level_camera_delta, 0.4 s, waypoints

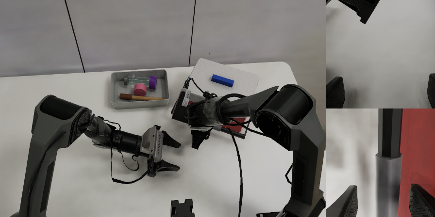R 132 864 567, 19 87 46, 33 -50 80, 44. L 38 884 464, 90 42 -7, -7 -1 -100, 71. Camera 919, 0 81 59, 100 0 0

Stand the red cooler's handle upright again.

R504502502500502500500 L500500500500500500501
